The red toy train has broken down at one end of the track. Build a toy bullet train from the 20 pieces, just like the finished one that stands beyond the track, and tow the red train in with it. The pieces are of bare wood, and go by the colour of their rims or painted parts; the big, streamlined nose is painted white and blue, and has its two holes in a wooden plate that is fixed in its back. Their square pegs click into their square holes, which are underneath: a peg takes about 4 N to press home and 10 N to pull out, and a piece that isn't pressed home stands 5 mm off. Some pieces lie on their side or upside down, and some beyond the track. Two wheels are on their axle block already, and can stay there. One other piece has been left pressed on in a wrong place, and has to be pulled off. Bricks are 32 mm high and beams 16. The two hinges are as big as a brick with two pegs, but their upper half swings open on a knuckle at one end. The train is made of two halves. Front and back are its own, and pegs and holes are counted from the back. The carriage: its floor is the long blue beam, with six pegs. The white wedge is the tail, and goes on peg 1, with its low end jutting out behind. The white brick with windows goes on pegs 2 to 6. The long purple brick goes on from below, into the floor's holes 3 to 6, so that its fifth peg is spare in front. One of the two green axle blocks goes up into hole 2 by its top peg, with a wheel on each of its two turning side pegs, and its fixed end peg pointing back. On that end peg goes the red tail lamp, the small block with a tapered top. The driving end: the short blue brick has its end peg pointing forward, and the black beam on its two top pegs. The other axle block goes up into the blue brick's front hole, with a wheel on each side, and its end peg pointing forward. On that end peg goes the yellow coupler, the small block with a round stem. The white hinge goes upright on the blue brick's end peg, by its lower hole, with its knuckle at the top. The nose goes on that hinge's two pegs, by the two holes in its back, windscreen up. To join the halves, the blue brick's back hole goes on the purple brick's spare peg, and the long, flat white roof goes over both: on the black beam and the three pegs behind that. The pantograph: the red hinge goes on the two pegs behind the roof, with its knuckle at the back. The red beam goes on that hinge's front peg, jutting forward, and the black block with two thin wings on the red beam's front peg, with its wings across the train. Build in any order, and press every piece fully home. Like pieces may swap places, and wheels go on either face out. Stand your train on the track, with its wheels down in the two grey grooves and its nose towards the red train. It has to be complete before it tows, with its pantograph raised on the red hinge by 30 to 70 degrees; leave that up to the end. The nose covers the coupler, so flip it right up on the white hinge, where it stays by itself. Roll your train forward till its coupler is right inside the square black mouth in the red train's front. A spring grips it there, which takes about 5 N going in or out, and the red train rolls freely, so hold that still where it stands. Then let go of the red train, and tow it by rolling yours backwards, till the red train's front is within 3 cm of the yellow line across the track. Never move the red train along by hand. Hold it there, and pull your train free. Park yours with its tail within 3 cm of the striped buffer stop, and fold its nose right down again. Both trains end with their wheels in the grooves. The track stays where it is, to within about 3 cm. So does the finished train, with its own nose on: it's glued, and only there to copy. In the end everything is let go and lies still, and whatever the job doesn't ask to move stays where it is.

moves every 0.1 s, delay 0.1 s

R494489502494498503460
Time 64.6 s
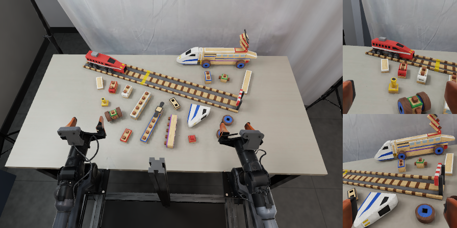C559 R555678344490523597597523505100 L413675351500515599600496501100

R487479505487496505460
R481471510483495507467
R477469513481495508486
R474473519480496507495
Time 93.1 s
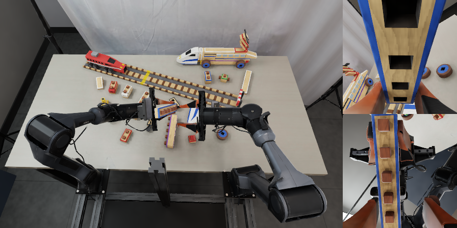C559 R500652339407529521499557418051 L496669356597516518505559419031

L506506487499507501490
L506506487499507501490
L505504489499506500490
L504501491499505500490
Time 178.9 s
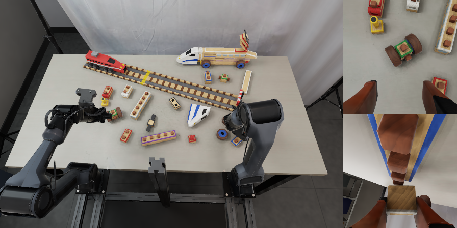C559 R594711370571557542437524574031 L420683361506587549599501486050

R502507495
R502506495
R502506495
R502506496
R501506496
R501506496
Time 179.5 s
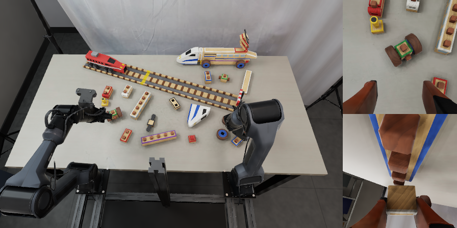C559 R594711370571557542437524574031 L420683361506587549599501486050

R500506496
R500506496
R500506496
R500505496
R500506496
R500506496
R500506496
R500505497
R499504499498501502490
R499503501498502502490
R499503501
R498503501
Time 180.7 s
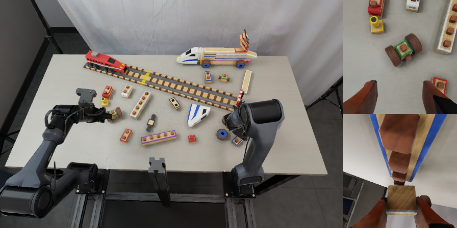C559 R594711370571557541438524575031 L420683361506587549599501486050

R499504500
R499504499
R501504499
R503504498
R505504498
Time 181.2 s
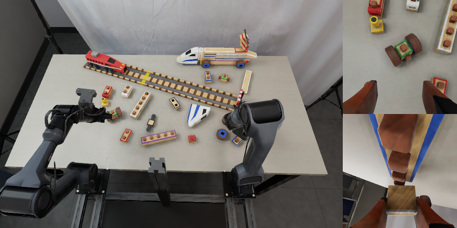C559 R595711370572557540439524575031 L420683361506587549599501486050

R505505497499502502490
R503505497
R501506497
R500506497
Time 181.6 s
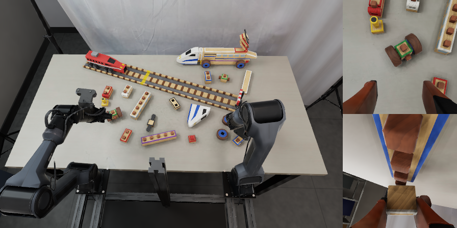C559 R596711370572557540439524576031 L420683361506587549599501486050

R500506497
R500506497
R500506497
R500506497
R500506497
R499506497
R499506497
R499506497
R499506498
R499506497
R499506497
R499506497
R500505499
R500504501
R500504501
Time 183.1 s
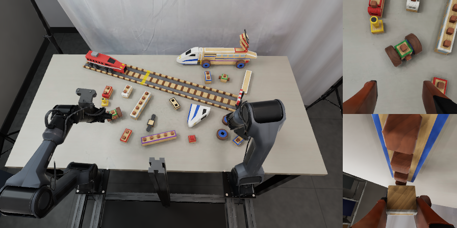C559 R597711370572557539440524576031 L420683361506587549599501486050

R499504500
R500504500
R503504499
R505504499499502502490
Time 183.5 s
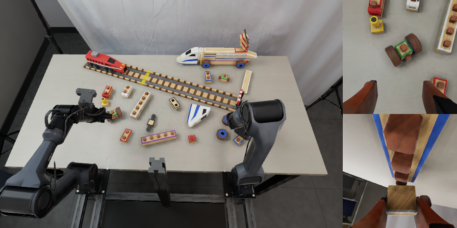C559 R597711370572557539440524576031 L420683361506587549599501486050

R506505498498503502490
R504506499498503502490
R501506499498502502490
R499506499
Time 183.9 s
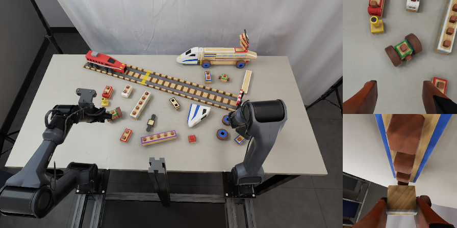C559 R599710370573558537442523578031 L420683361506587549599501486050

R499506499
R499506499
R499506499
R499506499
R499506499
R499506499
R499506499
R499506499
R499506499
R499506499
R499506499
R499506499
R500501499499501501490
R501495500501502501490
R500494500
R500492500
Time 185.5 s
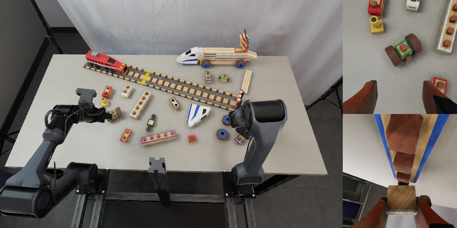C559 R599710369573558536443523579031 L420683361506587549599501486050

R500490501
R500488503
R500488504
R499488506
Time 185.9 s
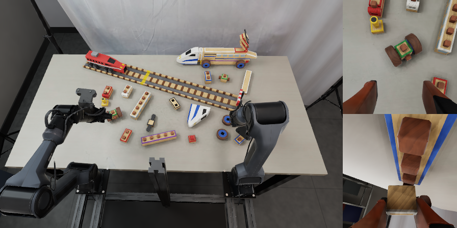C559 R599710368572560534444523579031 L420683361506587549599501486050

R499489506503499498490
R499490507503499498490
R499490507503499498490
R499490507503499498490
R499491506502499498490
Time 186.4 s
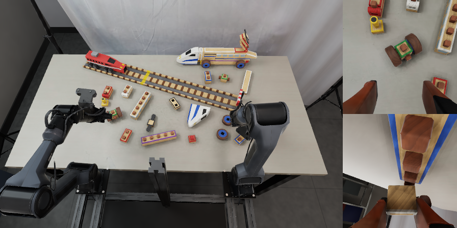C559 R599710367572560533444523580031 L420683361506587549599501486050

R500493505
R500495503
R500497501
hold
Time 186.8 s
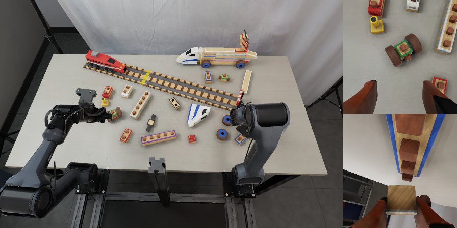C559 R600708369573559535444523580031 L420683361506587549599501486050

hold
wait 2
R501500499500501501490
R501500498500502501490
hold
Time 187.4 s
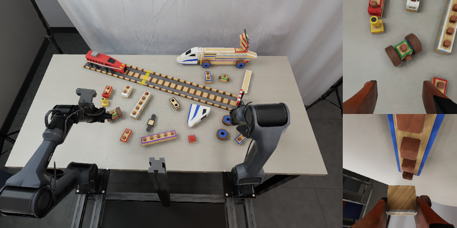C559 R600707369573559535444523580031 L420683361506587549599501486050

hold
hold
R500499500
R497500501497499503490
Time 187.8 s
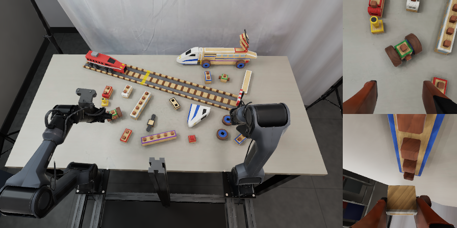C559 R600707369573559534445522580031 L420683361506587549599501486050

R494502501494499506490
R491505502492498508490
R491507501491498509490
R494506500494499506490
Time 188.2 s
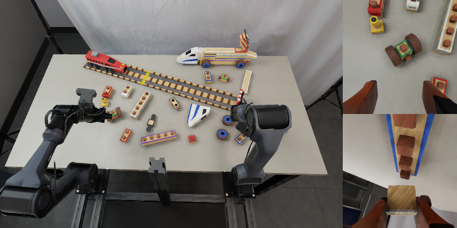C559 R598707369570564531443524578031 L420683361506587549599501486050

R497505500497499504490
R499503500
R499503500
R500502500
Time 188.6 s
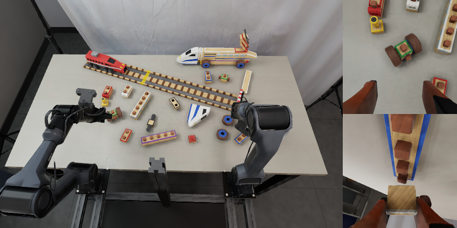C559 R597708369568567529442525577031 L420683361506587549599501486050

R500502500
R500502500
hold
hold
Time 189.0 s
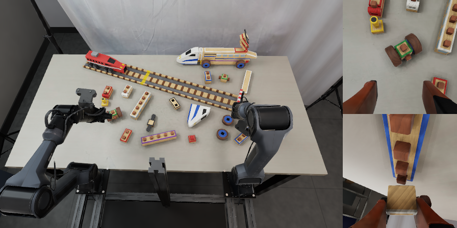C559 R597708369567568529441524577031 L420683361506587549599501486050

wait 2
R500503500
R500506500
R499509500499499499490
R499509499
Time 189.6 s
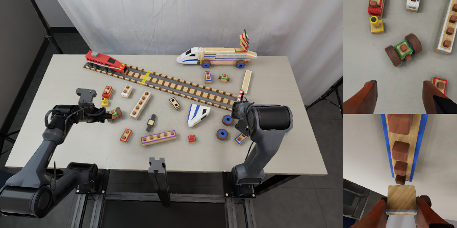C559 R597709370567568530441524577031 L420683361506587549599501486050

R499508499
R499507498
R499506498
R499505498
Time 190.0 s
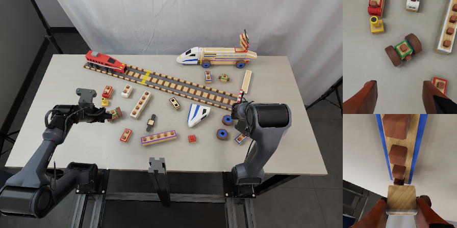C559 R597710370567568530441525577031 L420683361506587549599501486050

R499504497
R499504497
R499504498
R499502499
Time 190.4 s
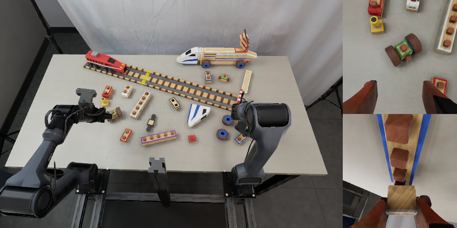C559 R597711370567568529441525577031 L420683361506587549599501486050

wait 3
R500501500
R500502499
R501502500
R502501500
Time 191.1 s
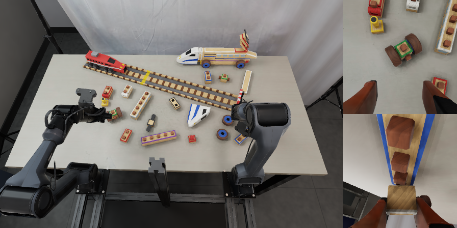C559 R597711369567568529441526577031 L420683361506587549599501486050

R504501500
R504500500
R507500500
R508500499
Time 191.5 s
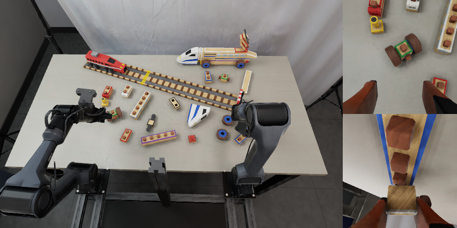C559 R597712369567568530440526576031 L420683361506587549599501486050

R507501499
R504502499
R503502499
R503501499
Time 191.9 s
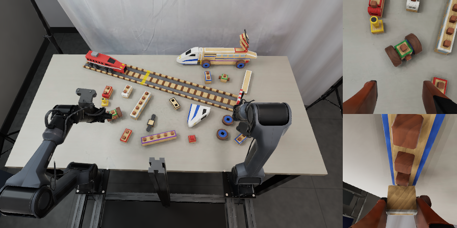C559 R599712369567568530440526576031 L420683361506587549599501486050

R503500499
R502500499
R502500499
R502500499
R502500499
hold
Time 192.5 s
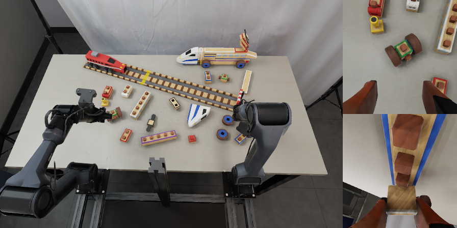C559 R599712369567568530440526576031 L420683361506587549599501486050

hold
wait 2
R501501500501502503490
R502502500501503506490
R503502500501502511490
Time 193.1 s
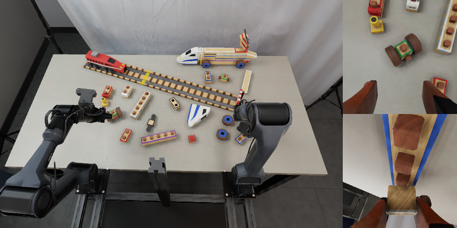C559 R600712369567569529441525577031 L420683361506587549599501486050

R502502501501501515490
R501502501501500517490
R500502501501499518490
R499502501501499518490
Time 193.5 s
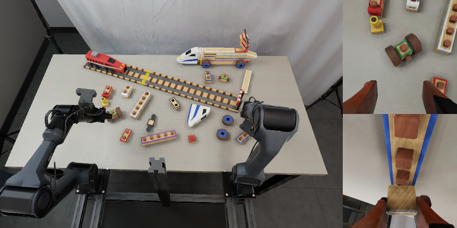C559 R601712369556577529440514579031 L420683361506587549599501486050

R498502501502498518490
R496508501501498512490
R494514501499498505490
R492517501498499500490
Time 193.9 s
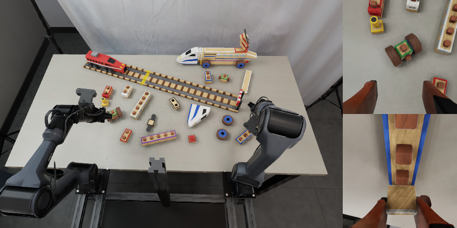C559 R602713369543585530439503579031 L420683361506587549599501486050

R492519499497498498490
R493517497500498500490
R493516496503498502490
R492520495501498508490
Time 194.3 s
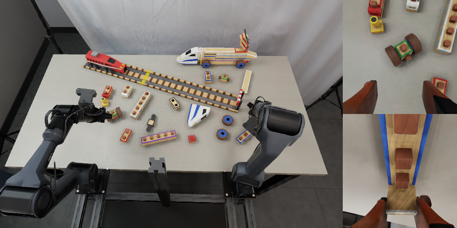C559 R603714369547582532440504580031 L420683361506587549599501486050

R491525494499497512490
R490524495493497512490
R500500500500500500490
R500500500500500500490
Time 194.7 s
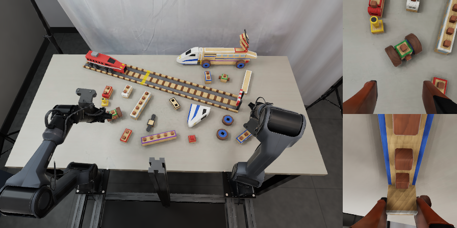C559 R603714369545582534440500580031 L420683361506587549599501486050

R499505493
R498505494
R497505495
R498504496
